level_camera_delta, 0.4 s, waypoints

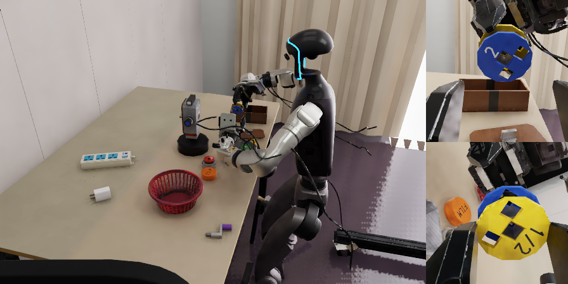R 93 568 1215, -26 26 -93, -57 -82 -7, 39. L 79 585 1156, 25 -24 94, 96 -5 -27, 53. Camera 756, 0 51 86, 100 0 0

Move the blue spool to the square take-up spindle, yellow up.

R489531464543475477461 L477535362455497511501
